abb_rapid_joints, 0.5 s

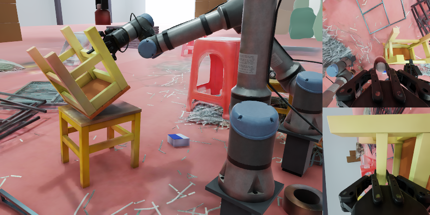R joints -53 -134 -68 -11 130 69, 690 286 496, 14 89 -42, -11 -41 -90, 30. L joints -61 -91 -65 -113 90 -53, 475 376 684, 0 1 -100, 99 -17 0, 32. Camera -249 900 664, 63 -70 -34, -74 -67 1
T_ROB_R: MoveAbsJ [-53.5,-134.2,-68.0,-11.2,129.5,69.0], vmax, fine, tool0;
T_ROB_R: g_MoveTo 29.6;
T_ROB_L: MoveAbsJ [-61.4,-91.2,-65.4,-113.4,90.4,-52.7], vmax, fine, tool0;
T_ROB_L: g_MoveTo 31.6;

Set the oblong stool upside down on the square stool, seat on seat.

T_ROB_R: MoveAbsJ [-54.8,-135.6,-71.7,-1.9,132.1,71.1], vmax, fine, tool0;
T_ROB_R: g_MoveTo 0.3;
T_ROB_L: g_MoveTo 0.3;
